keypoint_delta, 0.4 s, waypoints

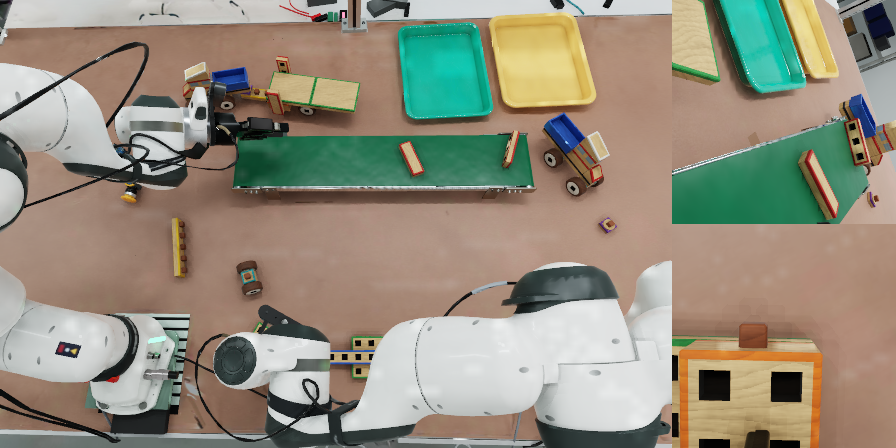R -168 964 -9, 3 100 1, 88 -2 -47, 0. L -167 848 522, 91 37 18, 41 -86 -30, 55. Camera 1024, -4 95 31, 100 4 0

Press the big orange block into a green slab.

R498503500500501498492501502 L500499500502498498498505501
